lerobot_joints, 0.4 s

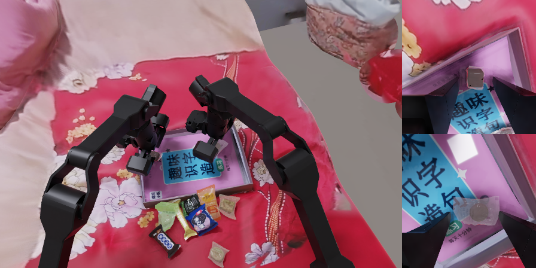R joints -25 139 122 -70 0 -32, 443 -123 23, 4 1 -100, 82 -57 2, 74. L joints 25 141 123 -65 1 -93, 443 63 21, 11 -7 -99, 90 -42 13, 51. Camera -57 -3 803, 57 -9 -82, -15 -99 0
{"right_j1.pos": -24.6, "right_j2.pos": 139.4, "right_j3.pos": 121.5, "right_j4.pos": -69.9, "right_j5.pos": 0.4, "right_j6.pos": -32.3, "right_grip.pos": 86, "left_j1.pos": 25.4, "left_j2.pos": 140.5, "left_j3.pos": 122.7, "left_j4.pos": -64.6, "left_j5.pos": 0.5, "left_j6.pos": -93.4, "left_grip.pos": 59}

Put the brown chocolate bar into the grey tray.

{"right_j1.pos": -27.4, "right_j2.pos": 134.2, "right_j3.pos": 126.8, "right_j4.pos": -81.1, "right_j5.pos": 0.0, "right_j6.pos": -29.6, "right_grip.pos": 82, "left_j1.pos": 22.9, "left_j2.pos": 131.6, "left_j3.pos": 119.6, "left_j4.pos": -71.1, "left_j5.pos": 0.6, "left_j6.pos": -91.2, "left_grip.pos": 56}
